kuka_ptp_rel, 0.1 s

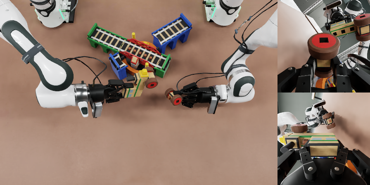R joints -10 44 43 -96 61 129 -45, 566 -28 249, -19 94 -29, 27 -24 -93, 64. L joints 10 44 -21 -111 -91 104 99, 566 179 167, 5 -100 5, -57 2 82, 32. Camera 859 22 1059, -33 -1 -94, 0 100 -1

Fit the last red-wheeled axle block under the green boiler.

R: PTP_REL {A1 0.13, A2 -0.09, A3 -0.18, A4 0.03, A5 0.11, A6 -0.16, A7 0.03}
R: GRIP(24.1)
L: PTP_REL {A1 -1.37, A2 1.73, A3 -0.87, A4 1.96, A5 0.28, A6 -0.96, A7 -4.00}
L: GRIP(0.1)
